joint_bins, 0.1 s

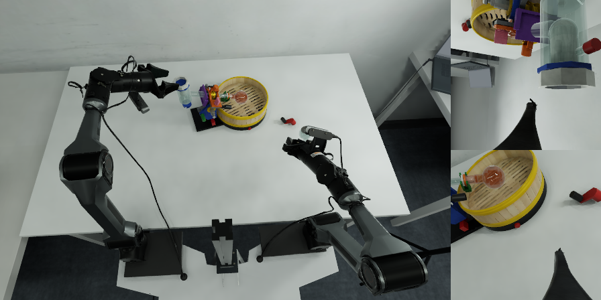R joints 5 53 -21 35 10 -12, 270 -249 158, 79 18 -58, -5 -93 -36, 34. L joints 4 104 -95 -60 62 -100, 464 152 275, 45 -74 -50, 85 52 0, 63. Camera -144 -4 924, 46 -1 -89, -6 -100 -1

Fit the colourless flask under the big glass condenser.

125 134 131 124 117 127 90 128 128 128 128 128 128 163
